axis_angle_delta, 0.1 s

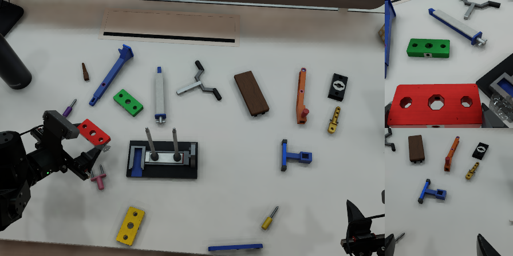R 286 -290 209, 81 13 -58, 17 -99 0, 70. L 440 245 69, 71 -54 -45, -60 -80 2, 76. Camera 149 0 765, 42 2 -91, 5 -100 0

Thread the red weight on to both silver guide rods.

right position: 0.0 0.0 0.0; gripper: 7.0
left position: -5.2 -4.2 2.8; rotation: 0.18 0.54 0.82 10.8; gripper: 3.6
